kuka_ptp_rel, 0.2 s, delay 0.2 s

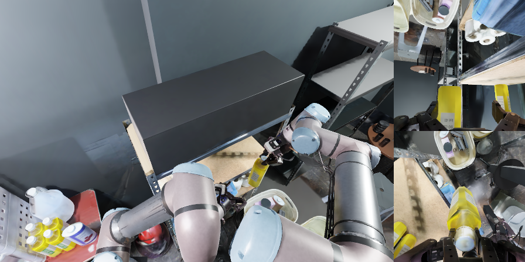R joints 59 -103 114 -90 -71 -120, 403 -291 244, 1 38 -92, -100 4 1, 33. L joints 6 -44 136 -248 -51 -15, 348 -190 82, 69 -65 -31, 69 73 0, 87. Camera -80 -4 989, 66 1 -75, -1 -100 -2

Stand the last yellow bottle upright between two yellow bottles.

R: PTP_REL {A1 1.34, A2 -0.26, A3 0.32, A4 -0.52, A5 0.22, A6 1.40}
R: GRIP(0.1)
L: PTP_REL {A1 1.34, A2 0.01, A3 -1.80, A4 1.38, A5 -1.21, A6 0.67}
L: GRIP(87.2)
